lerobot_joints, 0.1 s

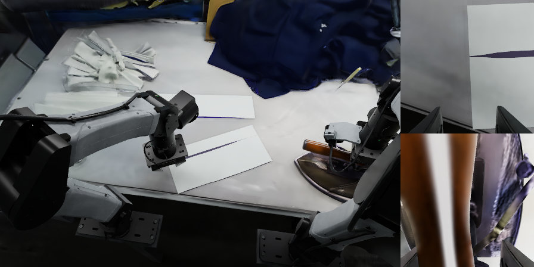R joints -25 88 65 -66 8 -101, 229 -362 105, -5 -13 -99, 97 -24 -2, 54. L joints -30 76 44 -58 0 -57, 166 131 57, -1 1 -100, 44 -90 -1, 41. Camera -119 4 704, 52 7 -85, 14 -99 0
{"right_j1.pos": -24.8, "right_j2.pos": 88.4, "right_j3.pos": 64.7, "right_j4.pos": -66.0, "right_j5.pos": 7.9, "right_j6.pos": -101.2, "right_grip.pos": 55, "left_j1.pos": -30.5, "left_j2.pos": 76.5, "left_j3.pos": 43.5, "left_j4.pos": -57.9, "left_j5.pos": 0.2, "left_j6.pos": -56.9, "left_grip.pos": 42}

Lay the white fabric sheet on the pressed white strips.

{"right_j1.pos": -22.0, "right_j2.pos": 87.2, "right_j3.pos": 73.8, "right_j4.pos": -76.8, "right_j5.pos": 7.7, "right_j6.pos": -98.1, "right_grip.pos": 56, "left_j1.pos": -30.5, "left_j2.pos": 76.4, "left_j3.pos": 43.5, "left_j4.pos": -57.9, "left_j5.pos": 0.2, "left_j6.pos": -56.9, "left_grip.pos": 42}
